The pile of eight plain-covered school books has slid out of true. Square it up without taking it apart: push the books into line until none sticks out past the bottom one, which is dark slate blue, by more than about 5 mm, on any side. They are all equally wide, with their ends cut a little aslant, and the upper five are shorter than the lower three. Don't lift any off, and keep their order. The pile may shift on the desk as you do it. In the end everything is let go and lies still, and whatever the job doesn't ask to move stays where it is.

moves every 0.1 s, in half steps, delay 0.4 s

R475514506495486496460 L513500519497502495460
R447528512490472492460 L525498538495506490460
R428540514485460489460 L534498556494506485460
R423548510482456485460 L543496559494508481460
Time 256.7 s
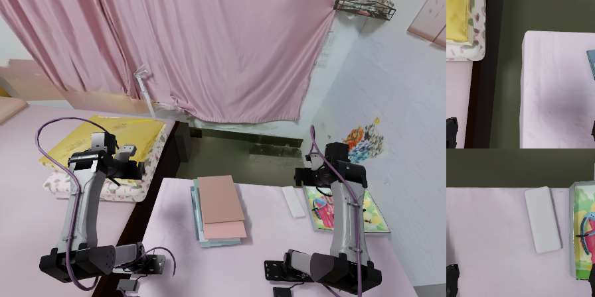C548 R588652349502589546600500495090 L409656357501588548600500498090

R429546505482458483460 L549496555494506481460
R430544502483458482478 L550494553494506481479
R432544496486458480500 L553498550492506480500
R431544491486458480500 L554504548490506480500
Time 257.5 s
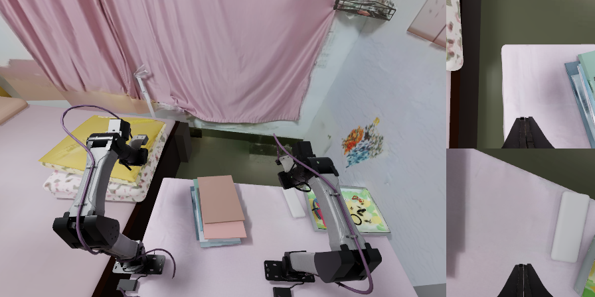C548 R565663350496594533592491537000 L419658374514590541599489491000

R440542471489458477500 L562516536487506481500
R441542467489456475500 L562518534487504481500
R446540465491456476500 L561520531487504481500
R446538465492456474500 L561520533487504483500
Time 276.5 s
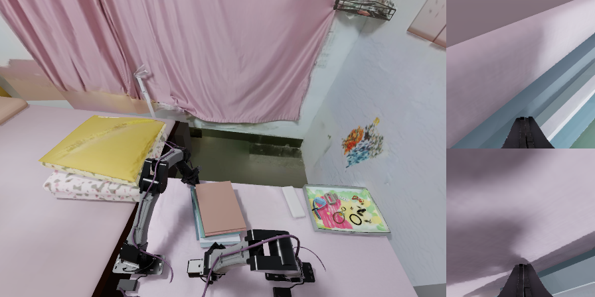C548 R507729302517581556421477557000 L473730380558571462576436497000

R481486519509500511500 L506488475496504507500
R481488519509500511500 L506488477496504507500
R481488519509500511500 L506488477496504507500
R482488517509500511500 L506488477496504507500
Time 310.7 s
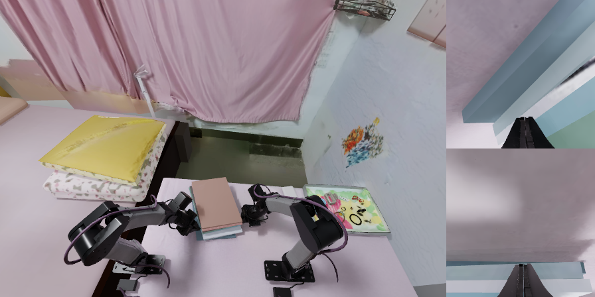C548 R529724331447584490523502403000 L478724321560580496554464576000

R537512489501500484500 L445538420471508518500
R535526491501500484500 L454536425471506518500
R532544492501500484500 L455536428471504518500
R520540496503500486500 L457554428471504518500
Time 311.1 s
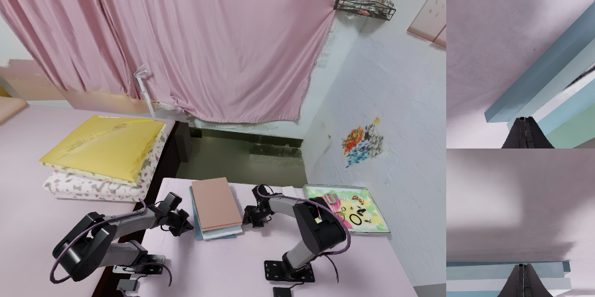C548 R531724330447584489523501403000 L470724320559580498553462576000

R510532501504502487500 L459572429471504518500
R492518504506502489500 L474564439473502516500
R480514502506502489500 L496540456481502513500
R477510501504504489500 L512520472487500508500
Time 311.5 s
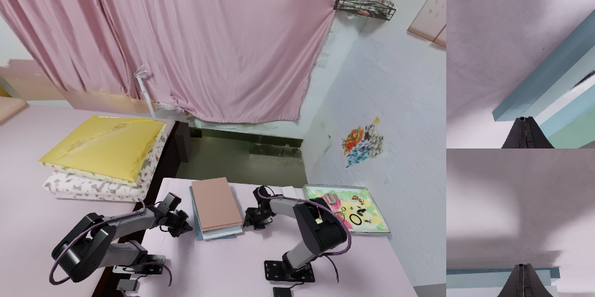C548 R533727327449585487524499403000 L469725318559581497555463575000

R482508502504506489500 L510516476484498509500
R484504505503506492500 L503516480484496511500
R480498504502504501500 L498514480485494514500
R475494504 L493514477485496514500
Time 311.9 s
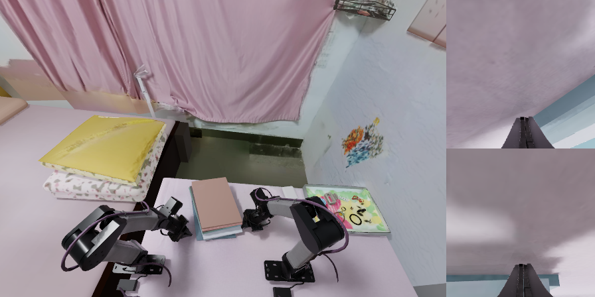C548 R530728327451586487525500403000 L470731314557581492557467575000

R472492503501500509500 L495514477487496514500
R468490502501498511500 L501512479487498513500
R468490502500496513500 L504510482491500508500
R470490502500496513500 L509508486492502504500
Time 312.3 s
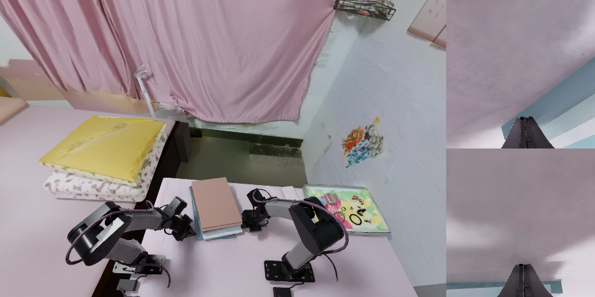C548 R530729327454588489523499403000 L473731315557581491556469577000

R470490502500496513500 L509508486494502500500
R470490502500496513500 L509508486494502500500
R470490502500496513500 L509508486
R468490502500496513500 L509508486
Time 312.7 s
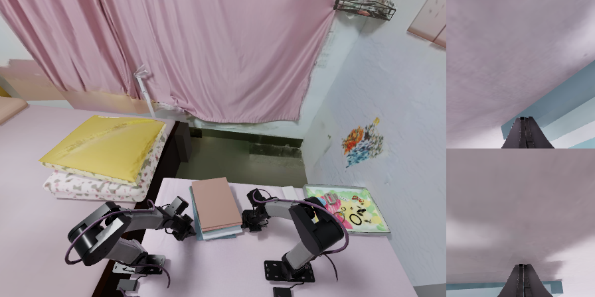C548 R530729327455588489522499402000 L473731315555583491556471578000

R468490502500496513500 L509508486
R470490502500496513500 L509508486496504501500
R470490502500496513500 L509508486496504501500
R468490502500496513500 L509508486496504501500
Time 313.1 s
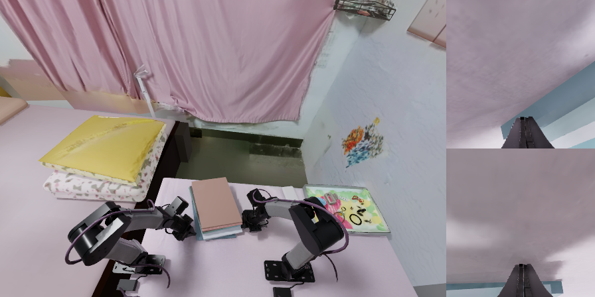C548 R530729327455588489522499402000 L473731315555583491555472578000

R468490502500496513500 L509508486496504501500
R470490502500496513500 L509508486
R470490502500496513500 L509508486496504501500
R470490502500496513500 L509508486496504501500
R470490502500496513500 L509508486496504501500
R470490502500496513500 L509508486496504501500
R468490502500496513500 L480502478495504503500
R468490502500496513500 L451496471492504504500
R470490502500496513500 L424490462492504506500
R470490502500496513500 L423500453486504510500
R470490502500496513500 L434518433478506516500
R468490502500496513500 L453530427473508516500
R468490502500496513500 L460530432473506516500
R470490502500496513500 L465526440476504515500
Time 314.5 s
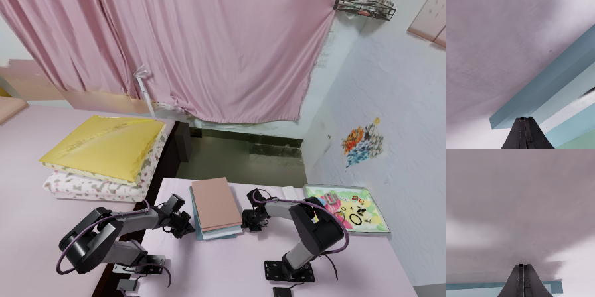C548 R530729327455588489522499402000 L470726319560580499552463577000

R470490502500496513500 L468540445477504513500
R468490502500496513500 L472554451479502512500
R468490502500496513500 L491546463482502511500
R470490502500496513500 L511528480487500508500
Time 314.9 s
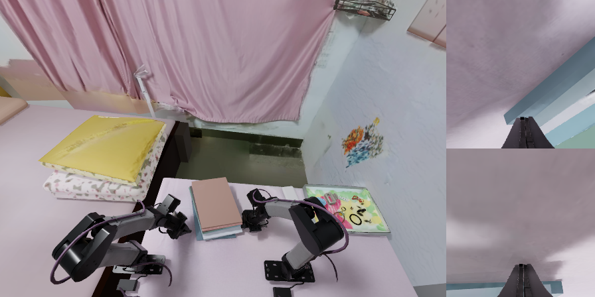C548 R530729327455588489522499402000 L467727317558582495555466576000

R470490502500496513500 L520508492492500504500
R470490502500496513500 L512506496491496508500
R468490502500496513500 L511506498492494510500
R470490502500496513500 L515504501492494510500
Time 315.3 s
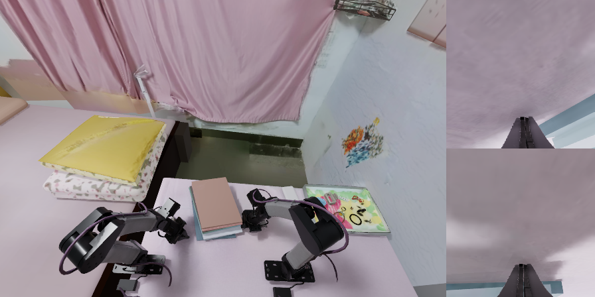C548 R530729327455588489522499402000 L467732312556582489558471576000

R470490502500496513500 L518504502492494510500
R468490502500496513500 L518504504492492510500
R468490502500496513500 L513504504493492508500
R470490502500496513500 L511504506496492505500
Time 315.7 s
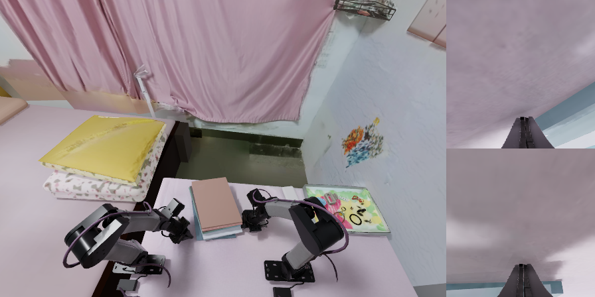C548 R530729327455588489522499402000 L471732312556582488559470575000

R470490502500496513500 L511504506497496503500
R470490502500496513500 L511504506
R452482492497492522500 L511504506
R436472483493490533500 L511504506
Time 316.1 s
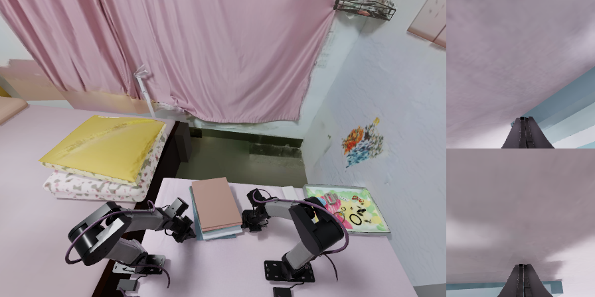C548 R530729327455588489522499402000 L473731313556582488558472577000

R432472481493490533500 L511504506
R431472479493490533500 L511504506
R431472479495490532500 L509504505
R432474481496492530500 L509504505
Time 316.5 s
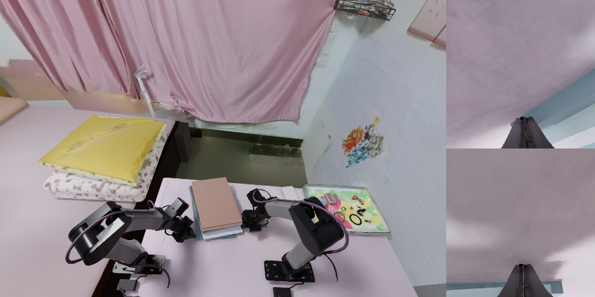C548 R530729327454588489522499402000 L473731313555582488558473577000

R432474481497494528500 L509504505
R432474481497494527500 L509504505
R434474484497494527500 L509504505
R435472486500494525500 L509504505
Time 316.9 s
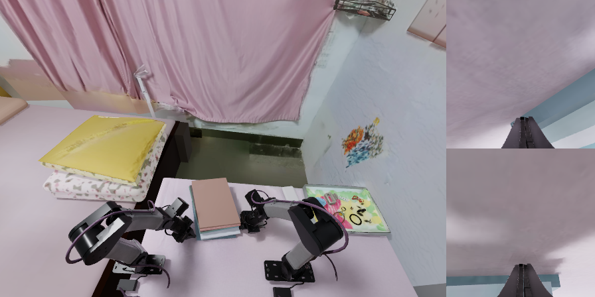C548 R527728325452587487524499403000 L473731313555582488557473577000

R434472488502494526500 L509504505
R434472490502492526500 L509504505
R428468488502488530500 L521498513504498495500
R422464486500484536500 L531490521508498490500
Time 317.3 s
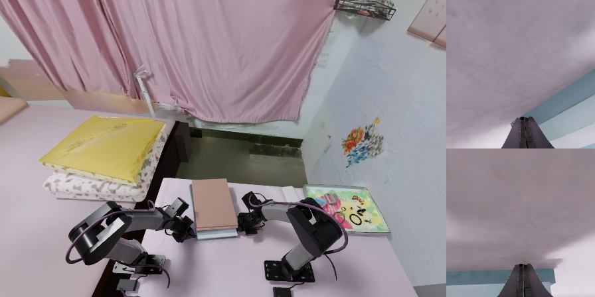C548 R523728322451586485525498403000 L473731313555582488557473577000

R420460486500484538500 L531492521508498490500
R418458485499482542500 L531492521508500490500
R418458485499482542500 L531492521510500491500
R418458485500482542500 L531492521510500491500
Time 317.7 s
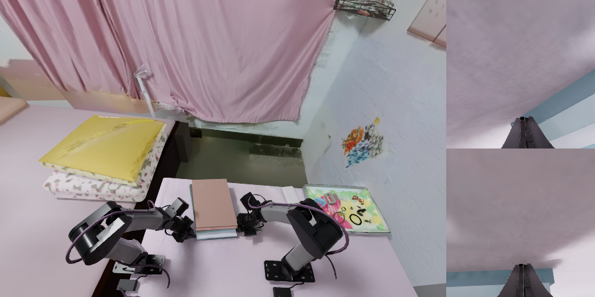C548 R523728322453587487523498403000 L473731313555582488557473577000

R418458485500482542500 L530492523510500491500
R418458485500482542500 L531492521510500491500
R418458485500482542500 L531492521510500491500
R418458485500482542500 L531492521510500491500
R446470492500488532500 L512496515506500494500
R475480500501494522500 L494500506503498499500
R480482502502494520500 L488500504
R506492506503498510500 L472504495499498502500
R535500514505500497500 L455508483496498507500
R539502515506502494500 L453512476492500510500
R534506512508502490500 L462514468487502513500
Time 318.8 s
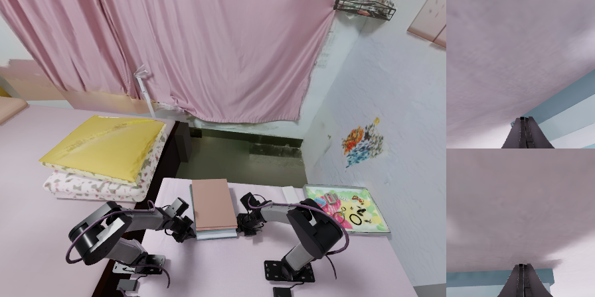C548 R523728322452587487523498403000 L473731313556582488557472577000

R522508503506500489500 L472514470485502512500
R526466511504500489500 L466478476485500512500
R535424522504500489500 L456442485488498511500
R534390543506502489500 L456412504488496511500
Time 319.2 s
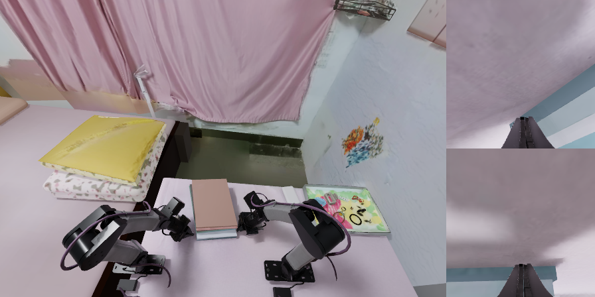C548 R525727323450585488523500403000 L470731314557582492556469577000

R530378555506500489500 L459404514485498512500
R524396554498500487500 L458422518478498516500
R521410558493498483500 L459436520473498516500
R513438561491498482500 L463456521471500516500
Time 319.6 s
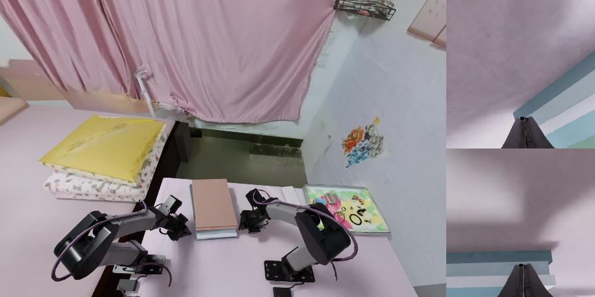C548 R527717327449585491522503403000 L468722318558582496554466577000

R509462562489500482500 L471470522474500514500
R510480558491500482500 L475480519475500513500
R505492565493500483500 L476484526477498511500
R502498577497502484500 L478488535480498510500
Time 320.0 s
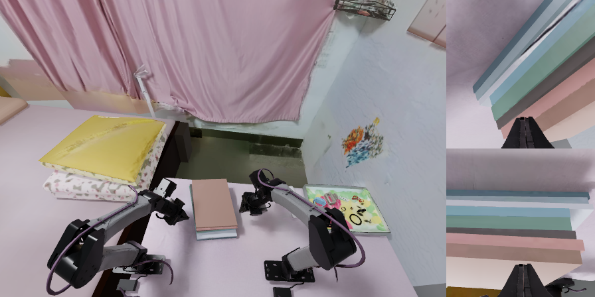C548 R525698340448585493523506403000 L465708330556583498552467579000

R500506582497502484500 L481492538480498508500
R499518584499502485500 L480500540482498509500
R500526582499502485500 L478504541482496509500
R501532578499502485500 L479508537482496509500
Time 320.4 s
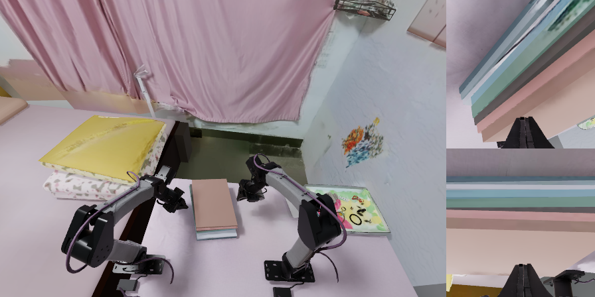C548 R522693351450586490524502403000 L463704340554584496552470580000

R506530557499502485500 L481508519483498507500
R509532547501502485500 L482512511483498507500
R512532540501502485500 L480514504481498506500
R511532542501502485500 L481516506481498506500
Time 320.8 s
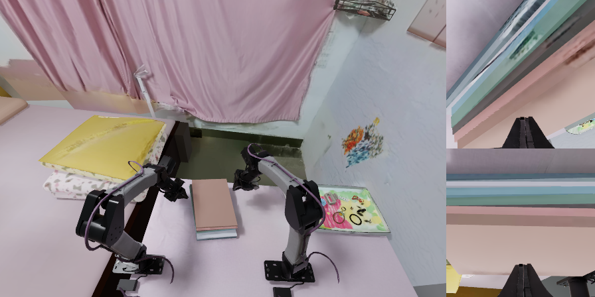C548 R518694364451587489524501403000 L462703351553585497550472582000

R512534540501502485500 L482514504483498507500
R514532532501502485500 L486512497483498507500
R516528529502502488500 L485510493483498507500
R514526526502502488500 L486512491483498507500
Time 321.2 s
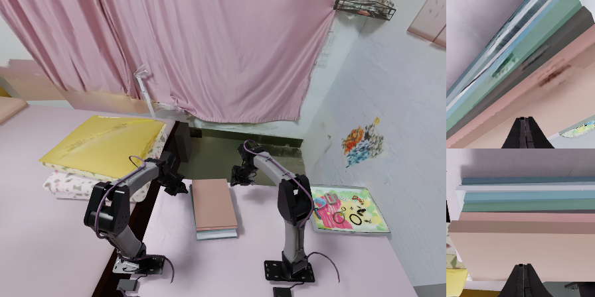C548 R516697370452587489524501403000 L461704357553585497550472582000

R514526528502502488500 L484514490483498507500
R513528530502502488500 L484514490483498507500
R514528528500502487500 L484512490483498507500
R518526521500502487500 L486510487483498507500
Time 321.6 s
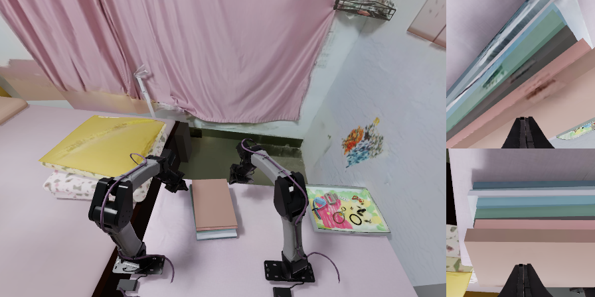C548 R515699373452587489524501403000 L461704360553585497550472582000

R520522515500502487500 L485510482483498507500
R522520510500502487500 L486510478483498507500
R521520511502502488500 L487512477483500507500
R521520511502502488500 L487510477483500507500
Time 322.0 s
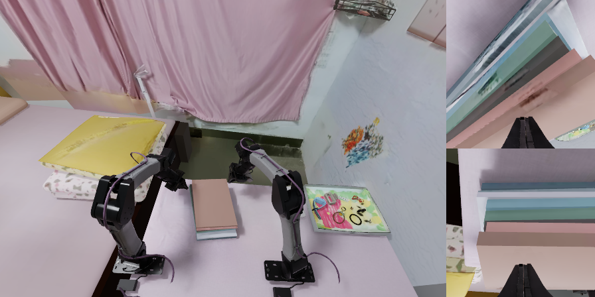C548 R514700376452587489524501403000 L460705363553585497549472582000

R521520511502502488500 L487510477483498507500
R520518511502502488500 L486510478483498507500
R514514509501502492500 L490506480487498506500
R507506504 L494504485490500503500
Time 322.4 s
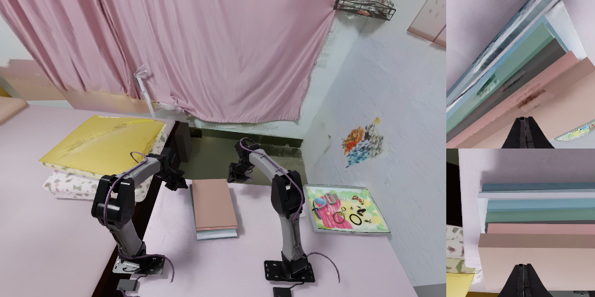C548 R514700376453588489524501403000 L460705362553585496550473582000

L497502490
L499500496
hold
hold
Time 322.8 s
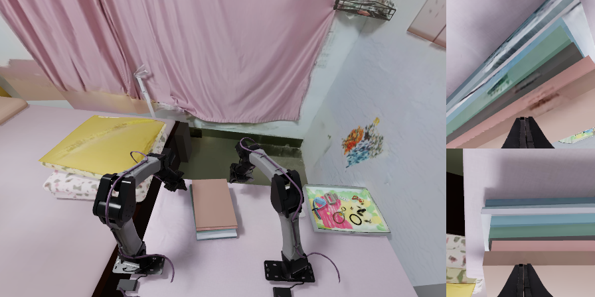C548 R516703377457590490523500403000 L458706360550586491550479584000

hold
hold
hold
R498520499 L497530509
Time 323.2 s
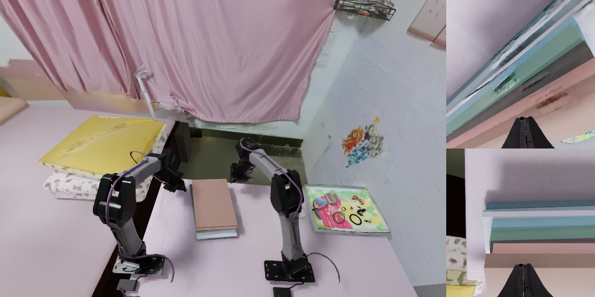C548 R516703377457590490523500403000 L458706359550586490550481584000

R496542499 L495558515
R496548499 L497562516
R496562499 L495576515
R494568504 L496578518
R494560504 L496568518
R492552504 L501554511
R490542503 L504536506
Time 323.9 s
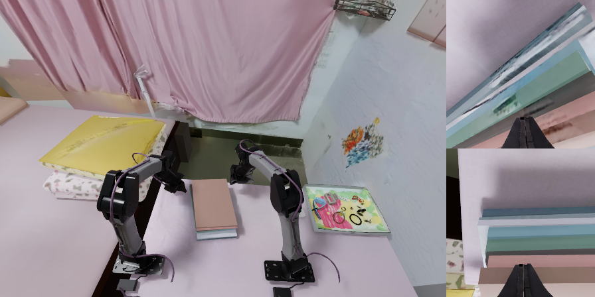C548 R517708377458590490523499403000 L457714361550586489550482585000

R477522499 L509522503
R465510492 L513516500
R468504494 L522506499
R475504494 L528498499
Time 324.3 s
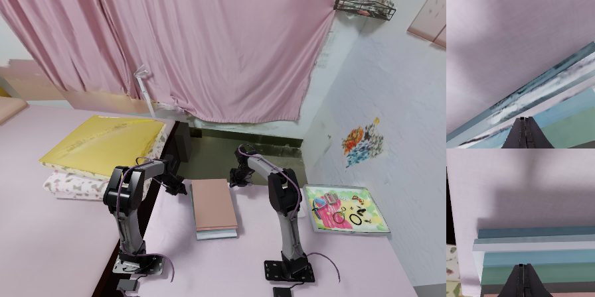C548 R517715377458590490523500403000 L457723363550586489550481585000

R485504499 L534492501501500496500
R491506501 L535490508503500491500
R491506501 L527490509503498491500
R491506501 L520492509503498492500
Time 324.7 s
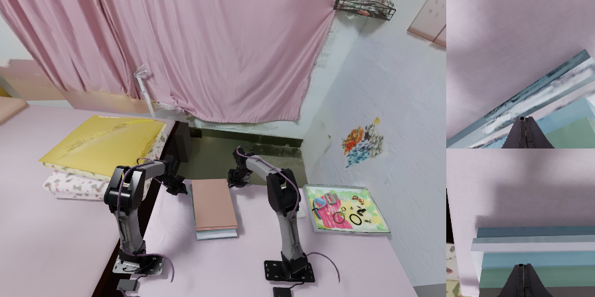C548 R514715376457590490523500403000 L458724364550586490550480584000

R470498496499498510500 L519494506502498494500
R447490488498492518500 L517494506503498492500
R427488486497490520500 L517494506503498492500
R410484484499490523500 L517494506503498492500
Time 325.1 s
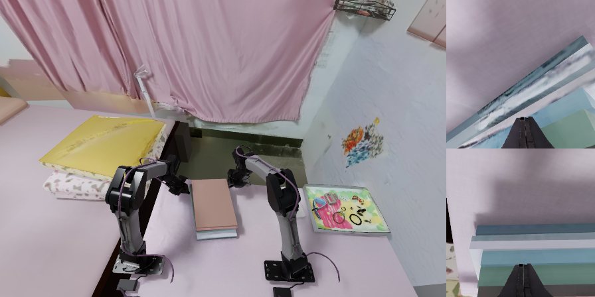C548 R514715377457590490522500403000 L460723364551586490550480584000

R402478477497488528500 L517494506502500494500
R405474470495486532500 L517494506502500494500
R412474468494486532500 L517494506504502493500
R412474468495484532500 L515494505504502493500
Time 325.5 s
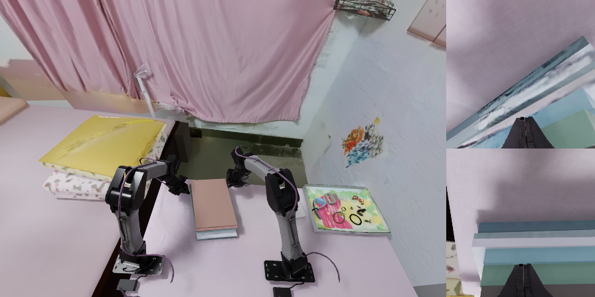C548 R510715377456589491523501403000 L460723364551586490550480584000

R413474469495484532500 L515494505504502493500
R413474469495484532500 L515494505504502493500
R412474468495484532500 L515494505504502493500
R413474469495484532500 L515494505504502493500
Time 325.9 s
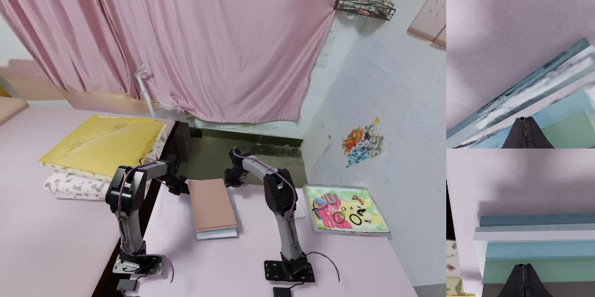C548 R509715377456589491522500402000 L460723364551586490549481585000

R443478476495486526500 L486496497503502497500
R470484482495490520500 L459496490503502499500
R498490489497492514500 L432498483501500503500
R498490489497492514500 L437498481
R525494496497494508500 L442498478497500509500
R552498501498498499500 L462496476496502511500
R577502503499500491500 L468496475494502511500
R570504500499502491500 L468496475494502511500
